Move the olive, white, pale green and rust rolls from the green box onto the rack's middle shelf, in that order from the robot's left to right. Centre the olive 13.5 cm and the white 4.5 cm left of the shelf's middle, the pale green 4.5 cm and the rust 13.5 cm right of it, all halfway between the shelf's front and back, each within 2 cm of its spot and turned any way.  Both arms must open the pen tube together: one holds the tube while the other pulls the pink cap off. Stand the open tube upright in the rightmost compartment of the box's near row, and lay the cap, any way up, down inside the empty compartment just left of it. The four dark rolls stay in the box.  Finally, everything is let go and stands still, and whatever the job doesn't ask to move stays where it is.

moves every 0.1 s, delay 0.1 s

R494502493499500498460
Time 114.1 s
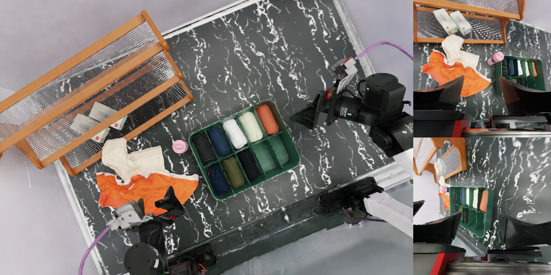C588 R567682277430561536571558540092 L466675220478552583589476539093

R488504487499499495460
R478506476498499492460
R473507470497499489484
R472507468497501488489
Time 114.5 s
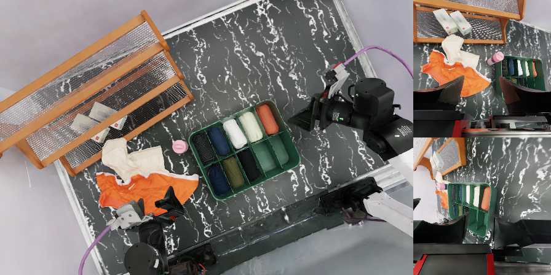C588 R561685270433567531573554542041 L466675220478552583589476539093

R474505470498502487500
R484499485499504491500
R482498487500504491500
R479500485499504490500
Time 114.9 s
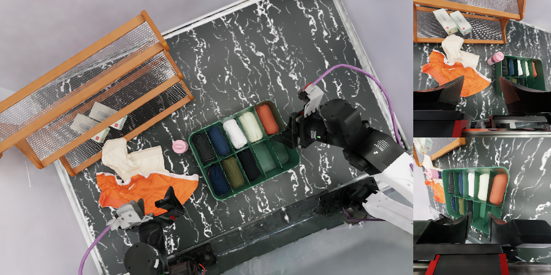C588 R554687260439575527577547543039 L466675220478552583589476539093

R483501488499504492500
R478501481499502491500
R479502481499504490500
R480499486500504491500
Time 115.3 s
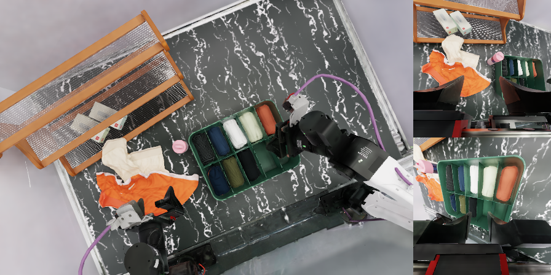C588 R548690253448582525582539542039 L466675220478552583589476539093

R475501480499503491500
R477502479498504490500
R478502481499504490500
R475503476499503489500
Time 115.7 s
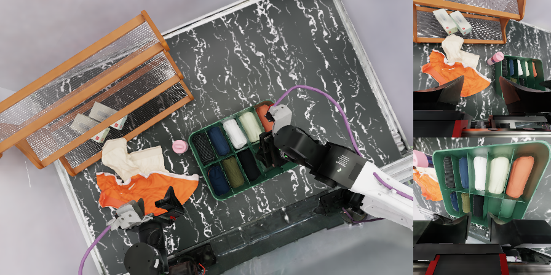C588 R539691245456587522584532543039 L466675220478552583589476539093

R476504475499503488500
R481502482499504490500
R481503481499503489500
R483504480499504489500
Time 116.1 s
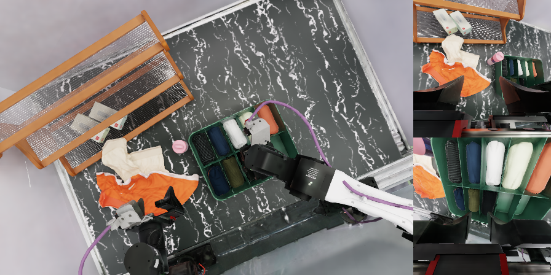C588 R532693237464591520586525544039 L466675220478552583589476539093

R486501485500503491500
R488507484499503490500
R493510487499503490500
R491511490499503490500
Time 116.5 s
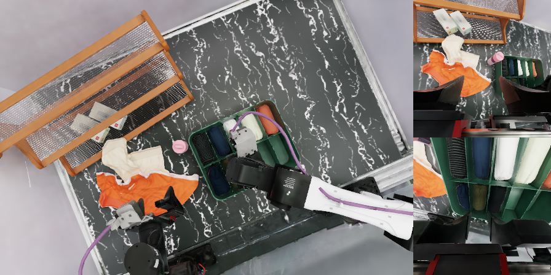C588 R526696231472594518588518544039 L466675220478552583589476539093

R495509493500502492500
R498508495500502493500
R501506499501502494500
R500506502501502495500
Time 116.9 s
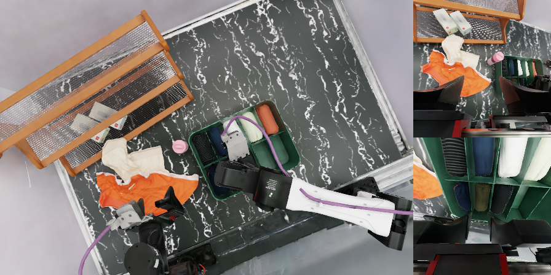C588 R524700228480597516590512543039 L466675220478552583589476539093

R500507502501502495500
R500508501501501496500
R500507501502501496500
R499506501502501496500
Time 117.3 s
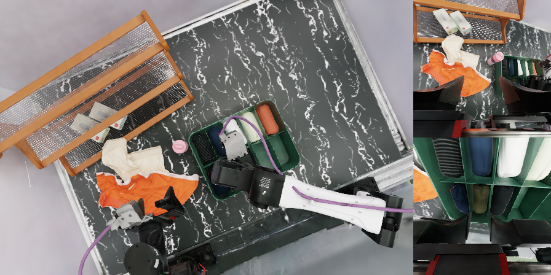C588 R524703228483597515590509542039 L466675220478552583589476539093

R499504501502501497500
R499502501502501498500
hold
R500497502
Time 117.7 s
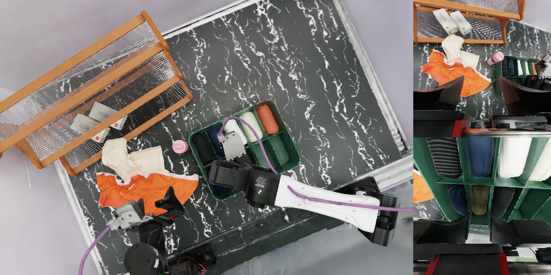C588 R524705228485598515590507543039 L466675220478552583589476539093

R500497502
R500497501
R500497501
R499498501
